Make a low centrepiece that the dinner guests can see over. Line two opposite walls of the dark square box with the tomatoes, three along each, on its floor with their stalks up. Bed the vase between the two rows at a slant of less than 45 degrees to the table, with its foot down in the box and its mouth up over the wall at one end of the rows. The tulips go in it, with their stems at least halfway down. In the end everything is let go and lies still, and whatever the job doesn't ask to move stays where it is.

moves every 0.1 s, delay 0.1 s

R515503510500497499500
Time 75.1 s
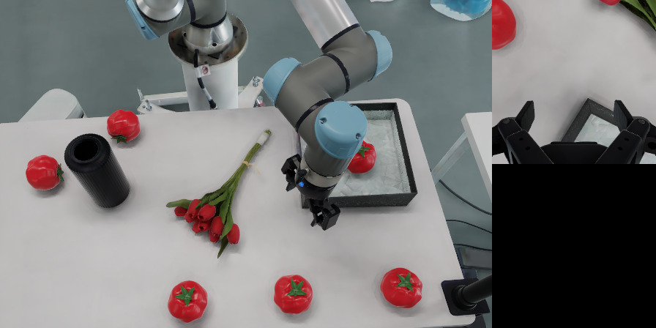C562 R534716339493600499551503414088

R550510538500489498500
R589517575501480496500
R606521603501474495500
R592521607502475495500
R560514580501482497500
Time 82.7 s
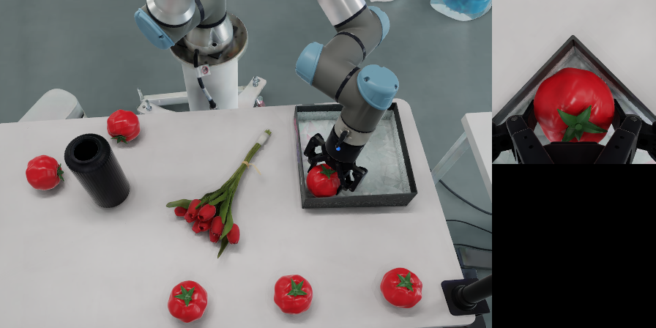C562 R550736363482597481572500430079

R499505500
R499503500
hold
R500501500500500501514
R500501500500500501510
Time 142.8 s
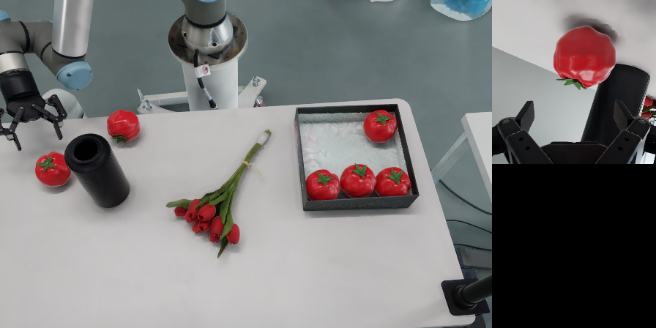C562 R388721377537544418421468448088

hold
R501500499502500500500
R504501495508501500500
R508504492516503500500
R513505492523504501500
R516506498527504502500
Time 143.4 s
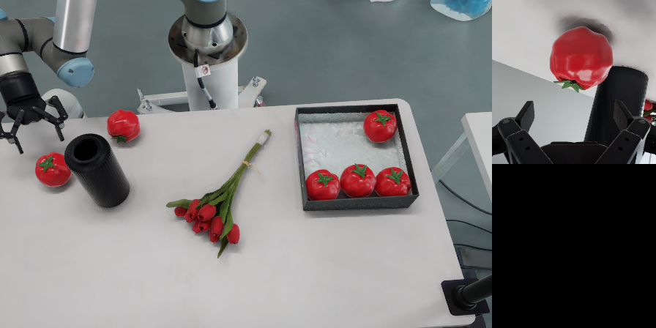C562 R390722376535554424420475446088

R519504505529503504500
R519502512526503505500
R516499515521502506500
R510499512514502504500
R505499506507501502500
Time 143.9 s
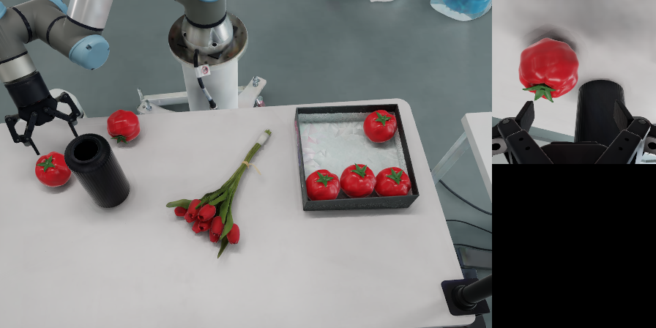C562 R397723379527582449418492443088

hold
hold
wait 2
R499502498502500501500
R495506494508500503500
R490511490515500506500
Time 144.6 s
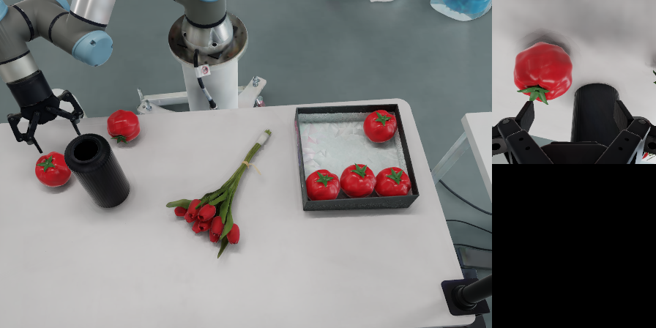C562 R398723380525585454418494444088

R487513487522500509500
R486511486525500511500
R486505487526499514500
R487500489524498514500
R489495492519498513500
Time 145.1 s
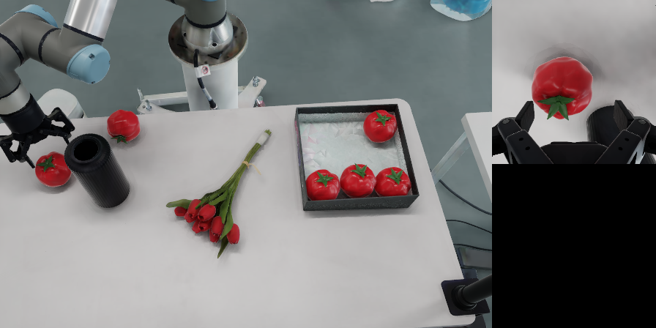C562 R392727374510599486419500442088

R493495494512499508500
R497498498505499504500
hold
hold
hold
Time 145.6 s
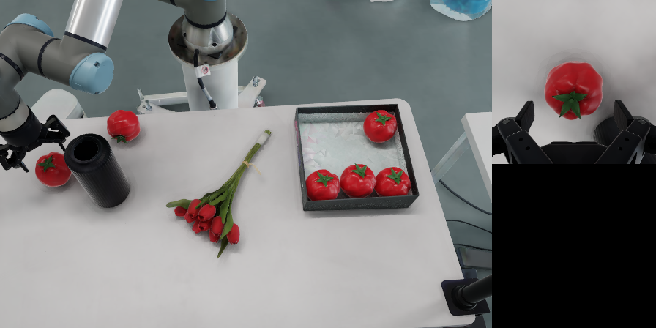C562 R390726372500600500420500441088

hold
R500507500
R500513500
R500517500
R500517500
R500517500
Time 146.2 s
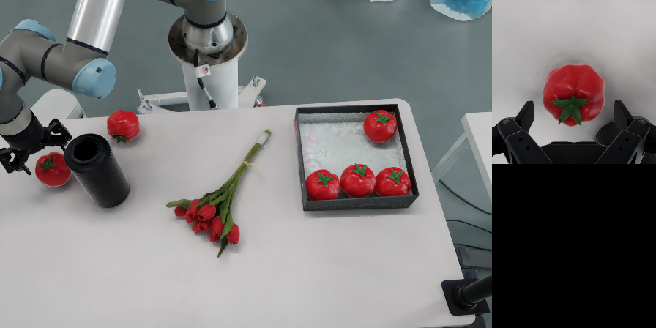C562 R390730372500600500420500441088

R500516500
R500514500
R500512500
R500512500
R500510501
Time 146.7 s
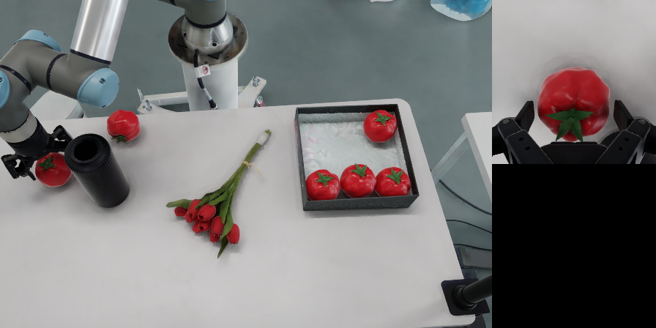C562 R390736372500600500420500441088

R500508501
R500505500
R500504500
R500502500
hold
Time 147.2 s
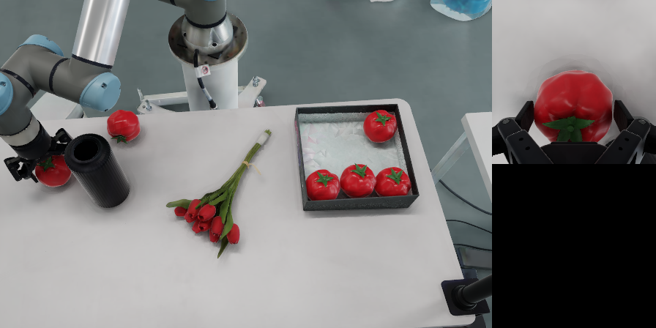C562 R390739372500600500420500440088

R500501500500500500460
R500501500500500500460
R500500500500500500460
R500500501500500500460
R500500501501500500460
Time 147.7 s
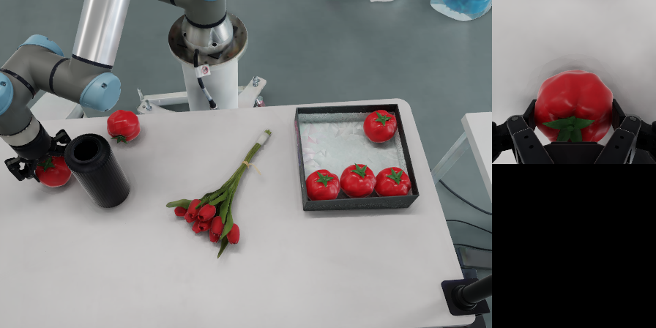C562 R390739372500600500420500440078

R500500501501500500460
hold
hold
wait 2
R500494500
R500488500
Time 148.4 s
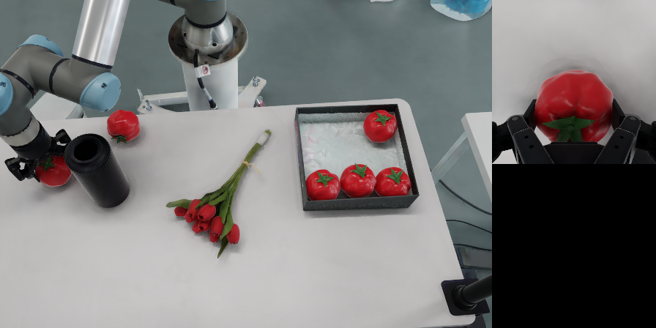C562 R390739372500600501420501440078

R500483500
R500481499
R500481499
R500487499
R500493499
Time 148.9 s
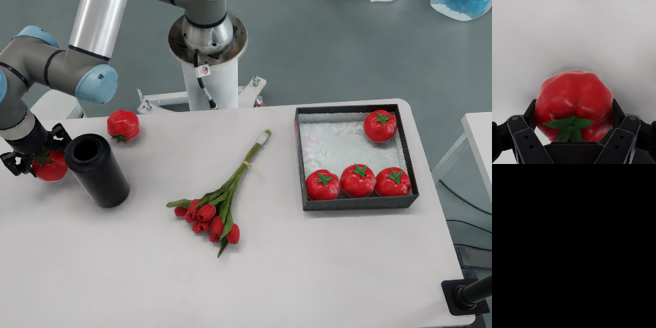C562 R390733372500600501420501440078

R500497499
R500497499
R500498499
R500498499
hold
hold
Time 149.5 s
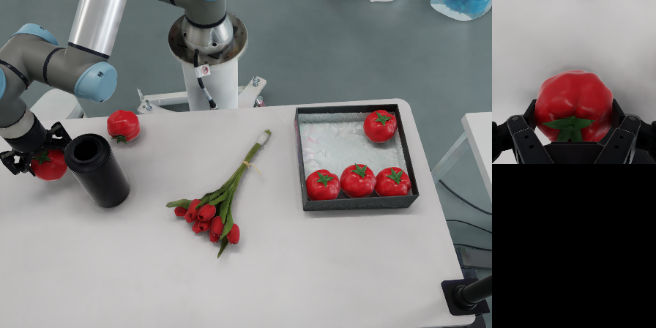C562 R390731372500600501420501440078

hold
hold
R502492502
R509470508
R518441518
R528417529
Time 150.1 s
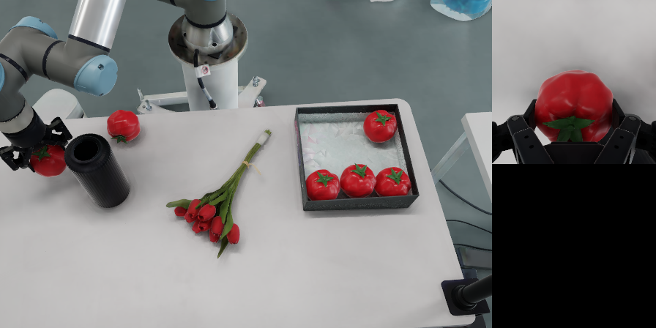C562 R392725374500600501420501440077

R534407541
R537408550
R536419554
R530437548
R520461534
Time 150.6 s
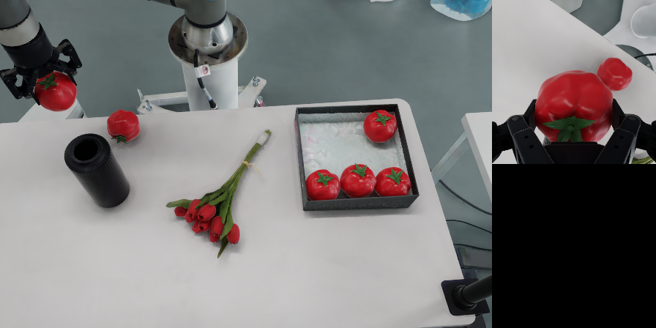C562 R407686394500600501420500440077

R509484516
R502497504
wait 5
R504501497
R515504488
R531509475501499499490
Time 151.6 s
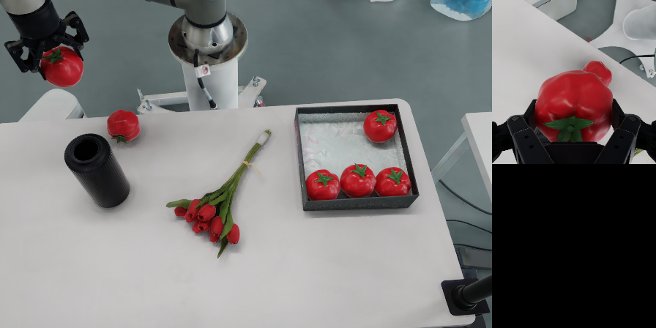C562 R411679399500600501420500440077

R550515464503498499490
R567519458504497499490
R585521455505497500490
R600525457505496500490
R613528463506496501490
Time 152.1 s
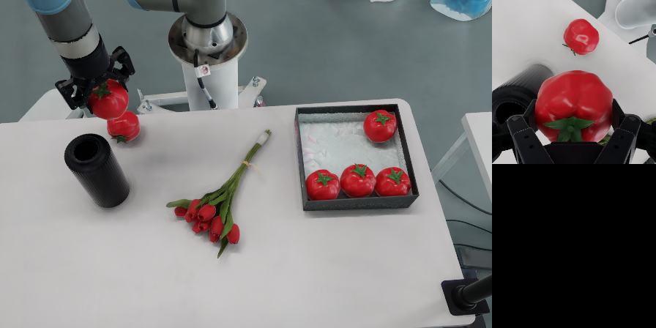C562 R439687382501600506422505438077

R623530473506496502490
R629532487506496504490
R632532500505496505490
R629532514505495506490
R622531526504496506490
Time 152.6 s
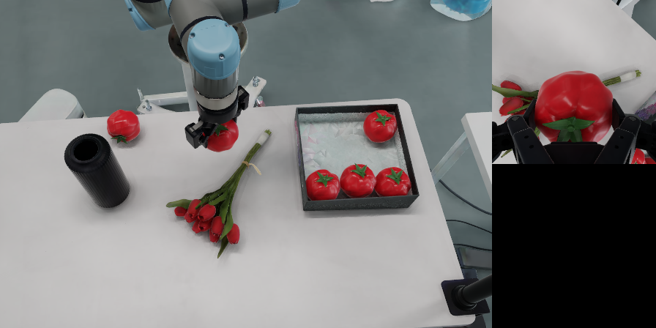C562 R496701375495599515426506433077

R611529536503496506490
R599526542502496506490
R582523544502496506490
R565520541501497506490
R547515532500498504490
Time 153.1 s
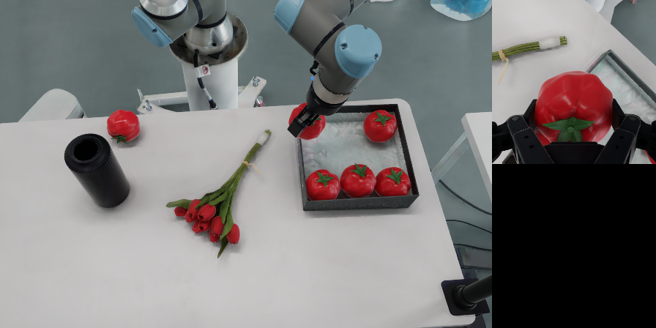C562 R542713391484597519430503429077

R528509521
R512504509
R503501503
hold
hold
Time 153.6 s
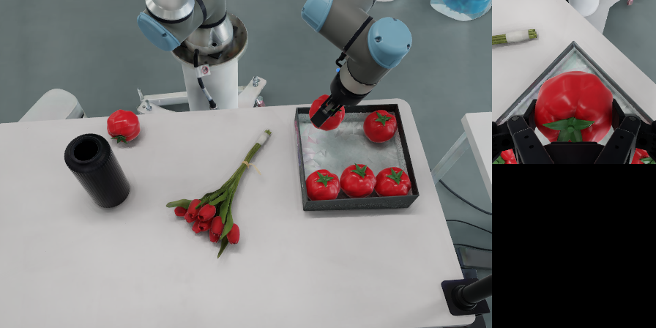C562 R552717398482597518431501428077

hold
R500506501
R499511501
R498516502
R498516502
R498517502
R498515502
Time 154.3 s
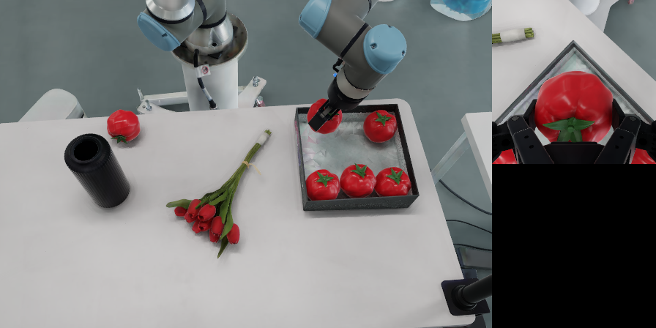C562 R551722399482597518431501428077

R498515502
R498515502
R498517502
R498517502
R498517502
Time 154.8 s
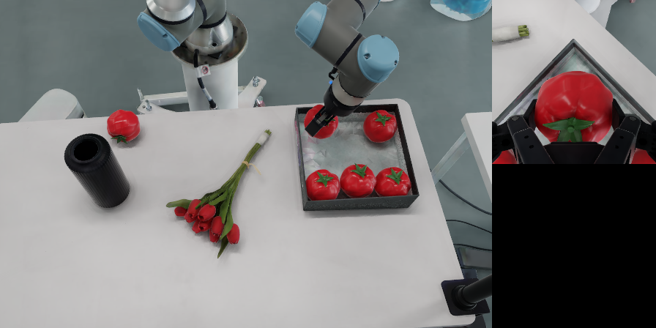C562 R550729400482597518431501428077

R499515502
R499513502
R499511502
R498509501
R499508501
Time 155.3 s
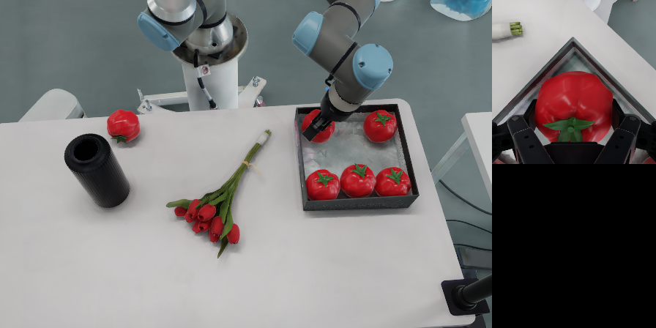C562 R549735401482597518431501428077

R499505500
R499504500
hold
hold
R500500500500500501514
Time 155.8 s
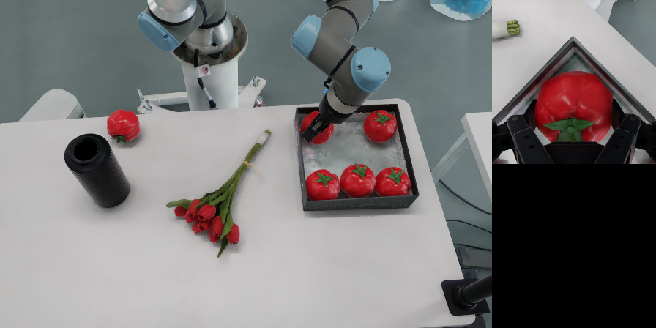C562 R549737401482597518431501428077

R500500500500500501511
R500500500500500501511
R500500500500500500509
hold
hold
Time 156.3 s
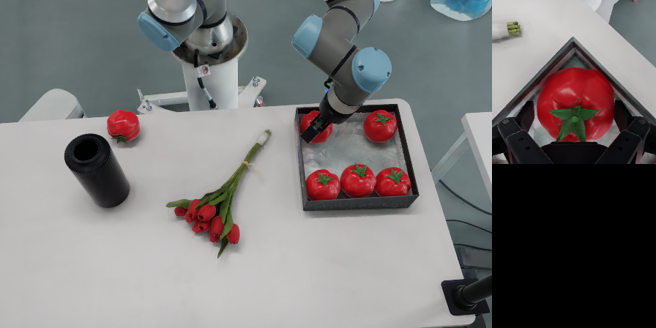C562 R549737401481596518431500428088

hold
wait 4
R501494499
R501488499
R502483498
R502482498
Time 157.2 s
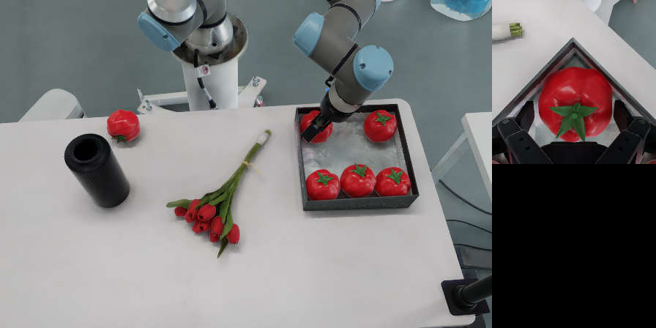C562 R549735401481596519431500428088

R502483498
R502483498
R502483498
R502482498
R501482498
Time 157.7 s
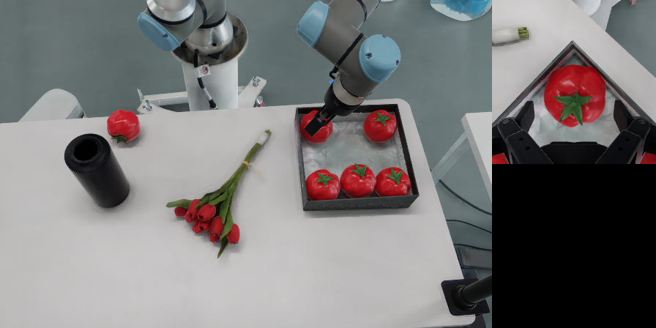C562 R550727400481596519431500428088

R501483498
R501488498
R501494499
hold
hold
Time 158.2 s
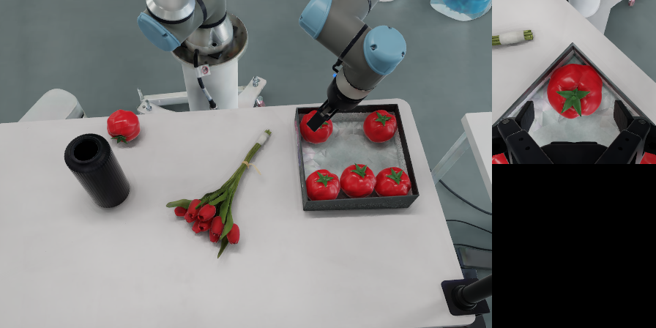C562 R551722400481596519431500428088

hold
R495499496
R479498487500502500500
R456497476500505501500
R431496468500507502500
R410496466501509503500
R393495469502510503500
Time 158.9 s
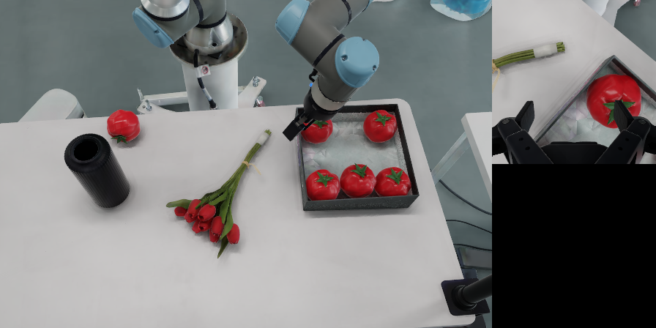C562 R533721391481596520426499432088

R379494477502512503500
R370493488503512503500
R368493501504512503500
R370493515505512503500
R378493528504512502500
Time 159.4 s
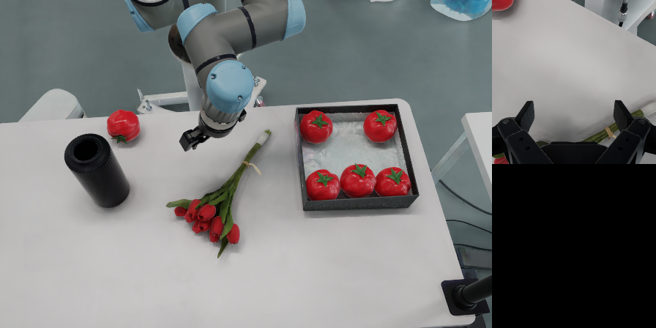C562 R477718384481594528415498447088

R390493537504512502500
R407494541504510501500
R426495540505509500500
R446497534504506500500
R467498523502504500500
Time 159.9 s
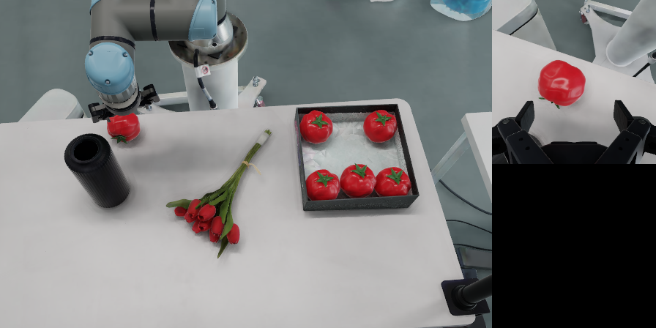C562 R433715400484592537408500461088

R486499510
R497500503
hold
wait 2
R500507501
R500513501
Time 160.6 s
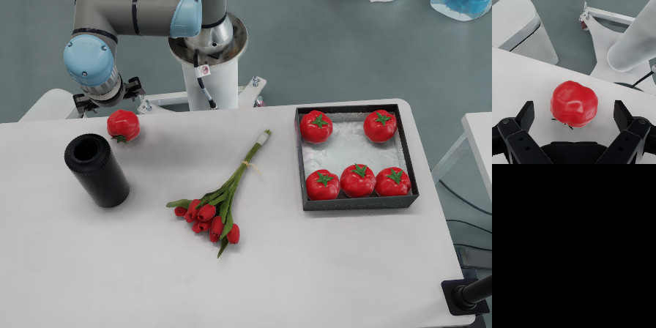C562 R427714404485591538407500464088

R500517500
R500517500
R500517500
R500517501
R500517500
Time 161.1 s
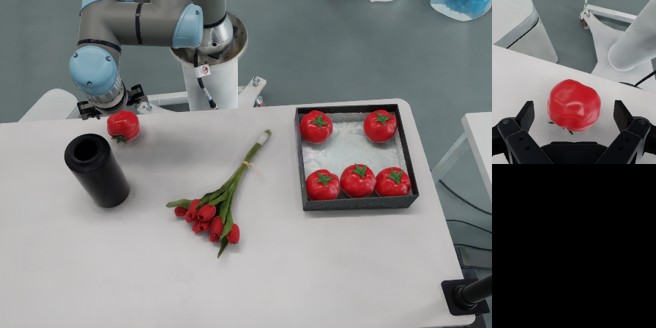C562 R427722404485591538407500464088

R500517501
R500517500
R500517501
R500517500
R500517501
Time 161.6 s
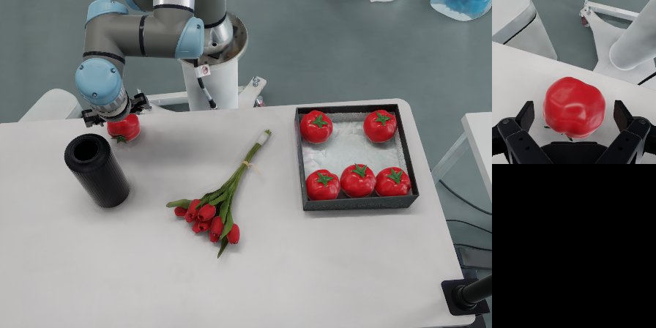C562 R427729404485591538407500464088

R500516500
R500517500
R500515500
R500513501
R500509501
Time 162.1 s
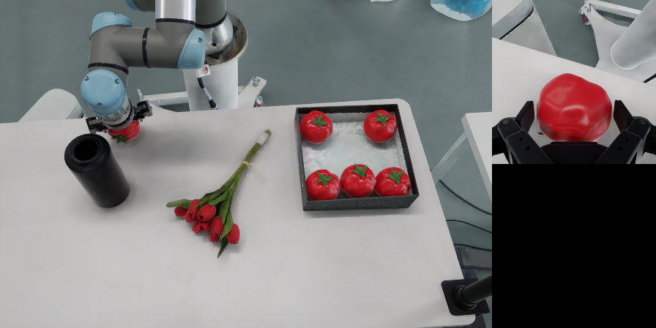C562 R427736404485591538407500464088

R500508501
R500505500
R500504500
hold
hold
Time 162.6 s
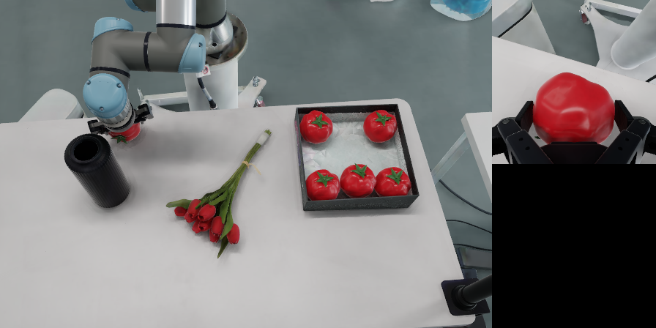C562 R427739404485591538407500464088

R500500501501500500460
R500500501501500500460
R500500500500500500460
R500500499500500500460
R500500500500500500460
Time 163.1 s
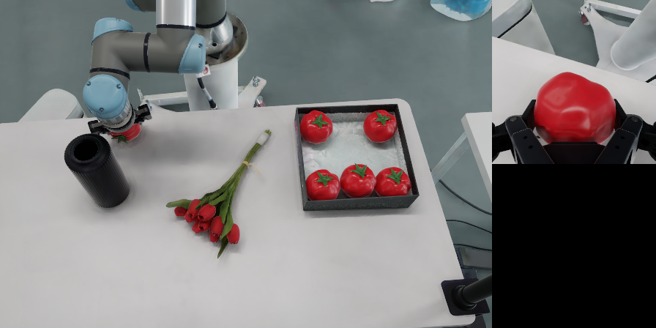C562 R427739404485591538407500464080

R500500500500500500460
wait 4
R500494500
R500488500
R500483500
R500483499
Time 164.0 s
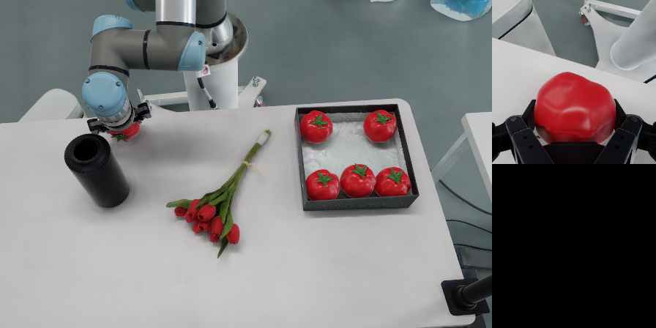C562 R427737404485591538407500464079

R500485499
R500485499
R500484500
R500482499
R500482499
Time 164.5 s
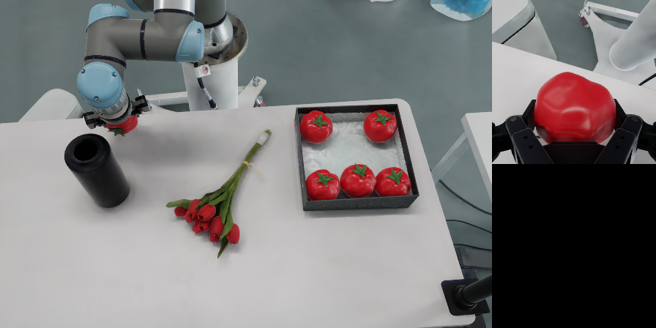C562 R427730404485591538407500464079

R500485499
R500491500
R500496500
hold
hold
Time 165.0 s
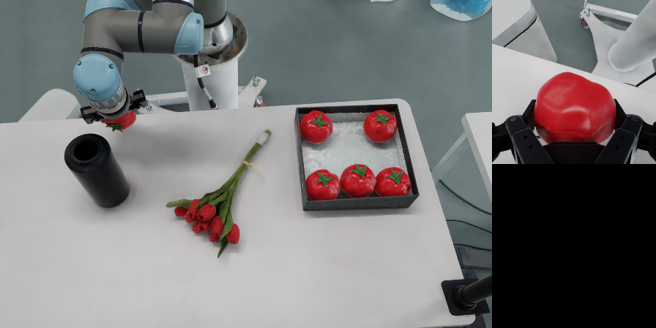C562 R427725404485591538407500464079

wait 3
R501501499500500499490
R504505499498499495490
R507510498495497490490
R511515497492495485490
R514516494489493481490
R517516492485491479490
R517514490481488477490
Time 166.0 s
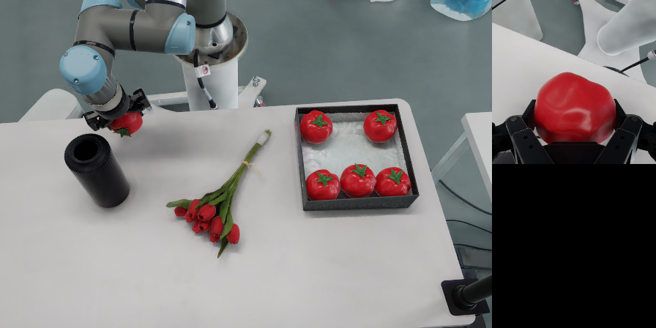C562 R432730402502596527411514456079

R517509487477486478490
R516503485473484479490
R516495485470483481490
R514488486467482484490
R512482488465481487490
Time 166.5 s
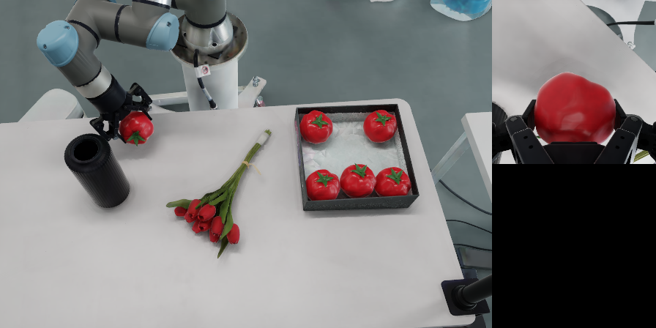C562 R439731396532594492431517430079

R509478492465482491490
R508474496466483494490
R507473499468485497490
R506473502471487499490
R504477503476489501490
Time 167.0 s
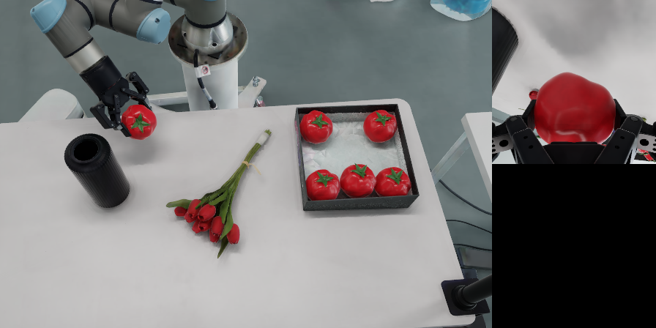C562 R443720393550575457454481414079

R503482504482492501490
R502489503489495501490
R501495502495499500490
hold
hold
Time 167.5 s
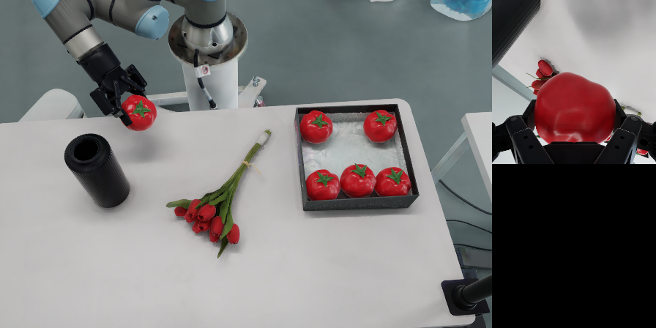C562 R444714394553565446462461416079

hold
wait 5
R500506500
R500512500
R500517500
R500517500
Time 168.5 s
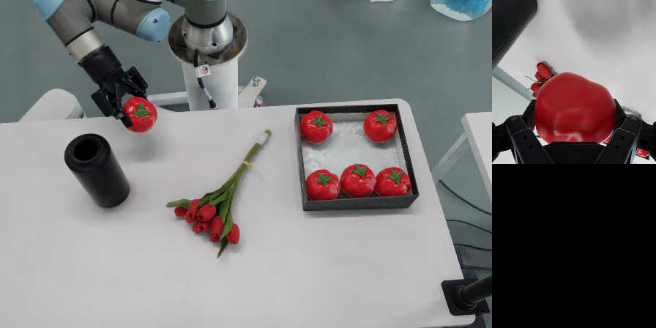C562 R444717394553565446462462416079

R500517500
R500516500
R500513500
R500513500
R500514500
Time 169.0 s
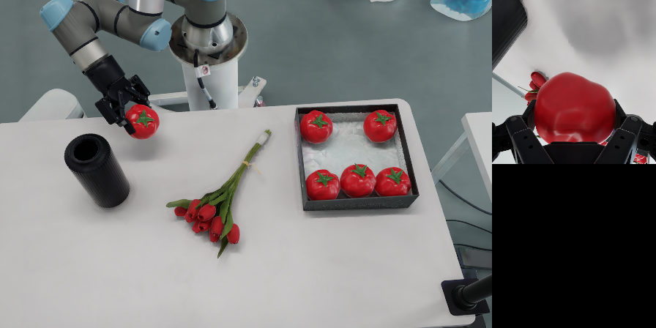C562 R444724394553565446462462416079

R500516500
R500517500
R500517500
R500517500
R500513500
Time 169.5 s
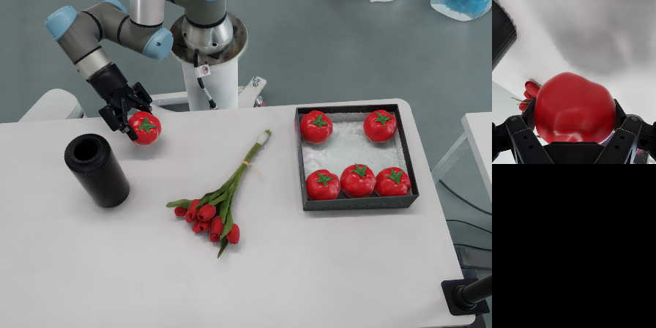C562 R444731394553565446461462416079

R500511500
R500510500
R500509500
R500507500
R500504500
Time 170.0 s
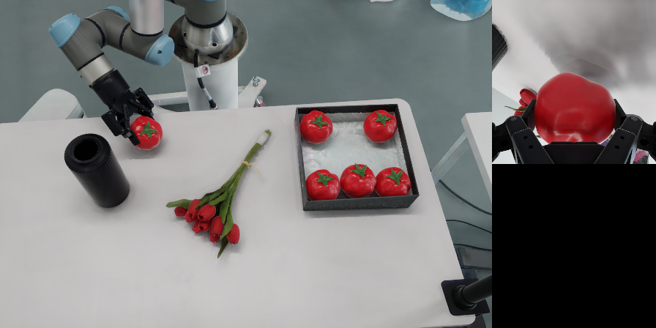C562 R444736394553565446461462416079

R500503500
hold
hold
R500500500500500500514
R500500500500500500509
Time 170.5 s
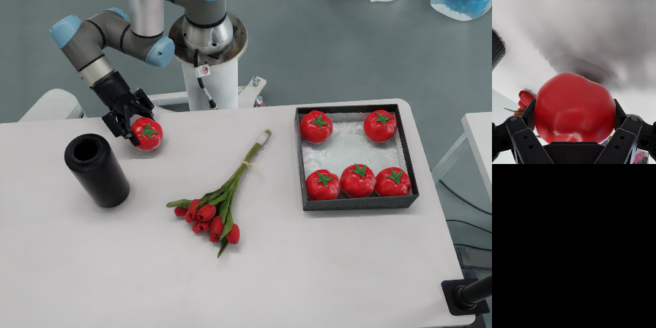C562 R444737394553565446461462416079

R500500500500500500509
R500500500500500500507
hold
hold
hold
